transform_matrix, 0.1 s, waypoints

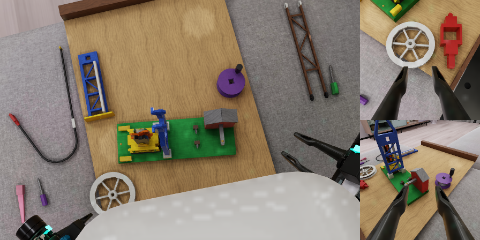R 207 -183 152, 71 66 -25, 68 -73 0, 32. L 147 177 65, 41 -51 -76, -80 -60 -3, 29. Camera 163 17 781, 19 -4 -98, -20 -98 0
right matrix: 0.183 0.683 0.707 0.207 0.171 -0.730 0.661 -0.183 0.968 0.000 -0.251 0.152; gripper: 0.032
left matrix: 0.442 -0.797 0.412 0.147 -0.616 -0.603 -0.507 0.177 0.652 -0.030 -0.758 0.065; gripper: 0.029

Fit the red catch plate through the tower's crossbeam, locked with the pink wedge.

right matrix: 0.181 0.680 0.711 0.207 0.167 -0.734 0.659 -0.184 0.969 0.000 -0.247 0.152
left matrix: 0.464 -0.750 0.472 0.163 -0.584 -0.659 -0.473 0.196 0.666 -0.056 -0.744 0.060; gripper: 0.028
